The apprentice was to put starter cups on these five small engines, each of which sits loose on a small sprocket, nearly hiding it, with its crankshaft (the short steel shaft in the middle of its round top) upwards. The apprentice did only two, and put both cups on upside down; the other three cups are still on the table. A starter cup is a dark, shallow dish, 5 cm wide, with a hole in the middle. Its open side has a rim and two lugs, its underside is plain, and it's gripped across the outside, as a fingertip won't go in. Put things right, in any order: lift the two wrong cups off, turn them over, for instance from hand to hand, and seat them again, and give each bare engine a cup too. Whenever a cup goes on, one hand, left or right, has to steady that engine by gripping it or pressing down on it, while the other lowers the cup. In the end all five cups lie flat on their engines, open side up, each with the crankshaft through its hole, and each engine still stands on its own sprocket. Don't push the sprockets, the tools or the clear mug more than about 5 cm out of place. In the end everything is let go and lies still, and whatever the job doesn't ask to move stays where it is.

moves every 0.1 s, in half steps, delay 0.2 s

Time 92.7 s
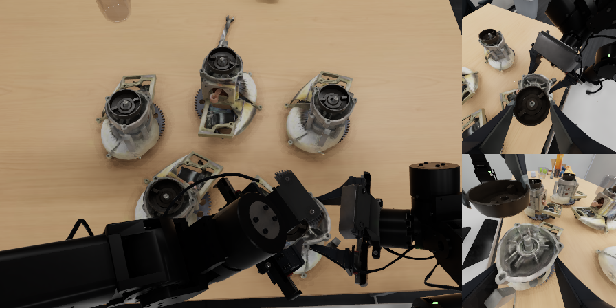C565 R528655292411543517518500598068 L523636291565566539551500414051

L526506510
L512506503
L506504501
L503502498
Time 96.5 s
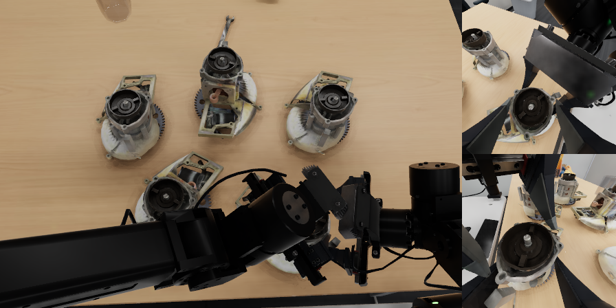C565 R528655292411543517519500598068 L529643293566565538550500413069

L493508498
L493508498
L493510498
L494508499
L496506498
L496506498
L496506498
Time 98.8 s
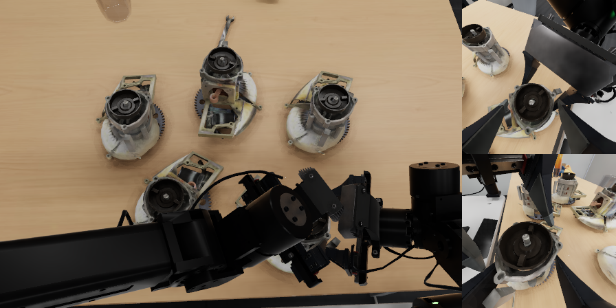C565 R529655294413545519520498598085 L525642291565566538550501413085

R514450482495494506500 L436440464
R517436476493494508500 L444456470
R518428474495492509500 L460478481
R516424475496492511500 L472486487
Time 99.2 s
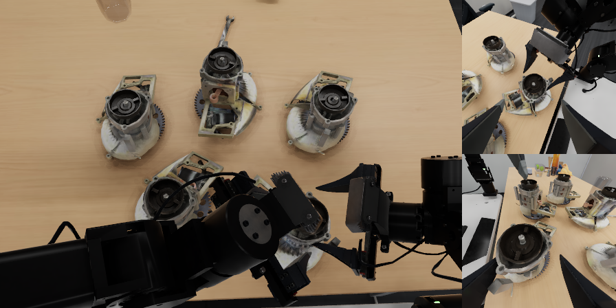C565 R533647294414546520521497598087 L514629284566565538549502413086

R508430474493494511500 L487494493
R502432476493494511500 L495498496
R495444481494494512500
R492456483494496512500
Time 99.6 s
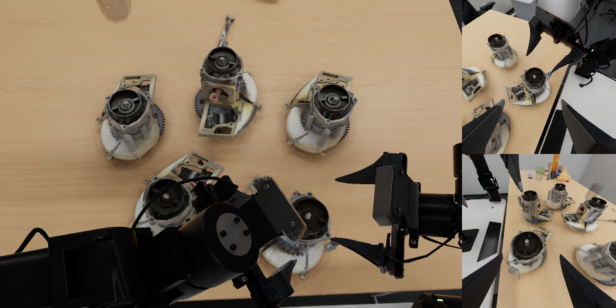C565 R536637293414547519520497598087 L511628283565565538549502413086

R492472486494498512500
R490480487496498511500
R490486487496498511500
R491486489496498511500
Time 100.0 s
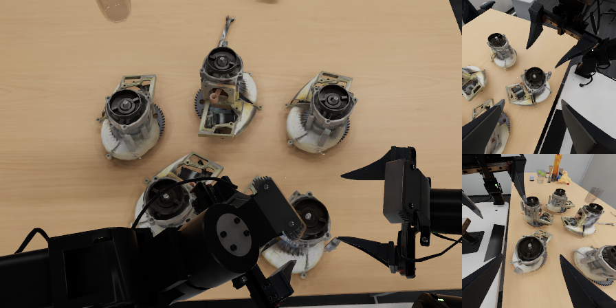C565 R537633293413547519519497598087 L511628283565566538549501413086

R493488491496498511500
R491488489494498512500
R491486489494496512500
R491486489494496512500
R489486489496498511500
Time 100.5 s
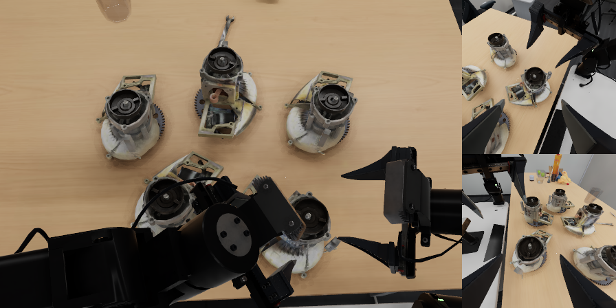C565 R537633292413547518519497598087 L511628283565566538550501413086

R490484490496498511500
R491486492496498511500
R491488489495498509500
R491486489496498511500
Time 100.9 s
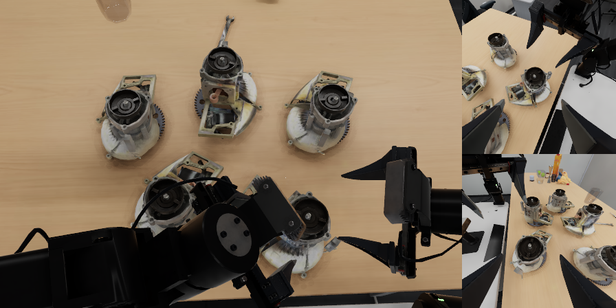C565 R537633293413546518519497598087 L511628283565566538550501413086

R491486489496498511500
R491488489496498511500
R491488489495498509500
R491488489496498511500
R491488489495498509500
R491488489495498509500
R491488489495498509500
R491488489496498511500
R491488489495498509500
R491488489495498509500
R493488491495498509500
R493488491495498509500
R491488489495498509500
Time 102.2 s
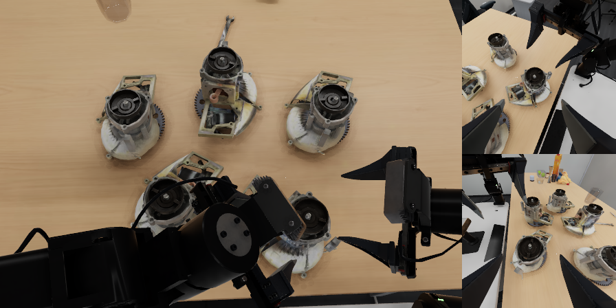C565 R537633293413546518519497598087 L511628283565565538550501413086

done
